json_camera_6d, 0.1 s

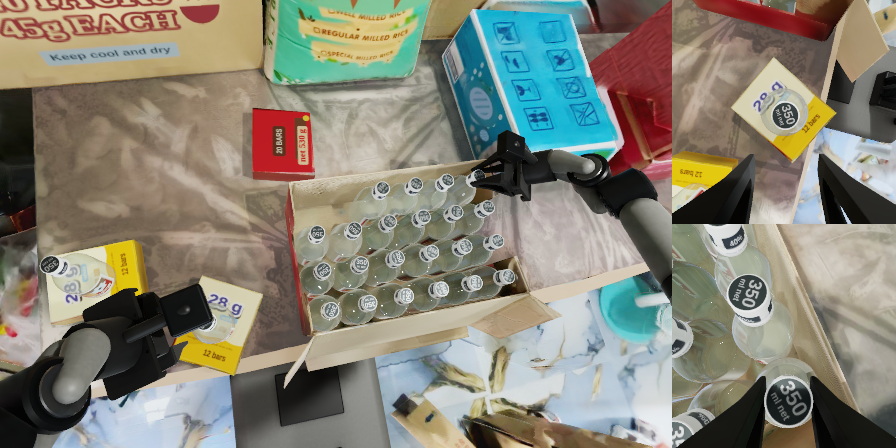R 278 -92 774, -76 8 65, 17 -94 30, 27. L -208 135 501, 23 10 97, 41 89 -18, 40. Camera 822, 17 -27 -95
{"right": {"position": [0.278, -0.092, 0.774], "rotation": [-0.632, -0.338, -0.697, 0.166, -0.938, 0.305], "gripper": 0.027}, "left": {"position": [-0.208, 0.135, 0.501], "rotation": [0.883, -0.441, -0.162, 0.413, 0.892, -0.184], "gripper": 0.040}}

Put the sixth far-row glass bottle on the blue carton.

{"right": {"position": [0.283, -0.100, 0.753], "rotation": [-0.630, -0.337, -0.700, 0.174, -0.939, 0.296], "gripper": 0.000}, "left": {"position": [-0.208, 0.135, 0.501], "rotation": [0.883, -0.442, -0.160, 0.413, 0.892, -0.184], "gripper": 0.041}}
